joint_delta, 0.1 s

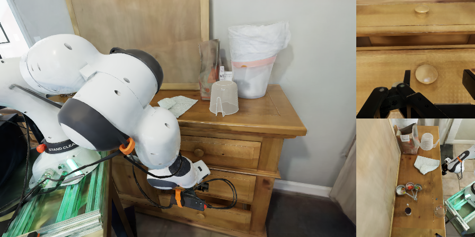R joints -55 80 22 -123 -24 197 -80, 429 -39 -337, 29 40 -87, -81 59 1, 72. Camera 234 -586 355, 23 85 -47, 95 -31 -10

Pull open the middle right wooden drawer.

R465534517525469481480501
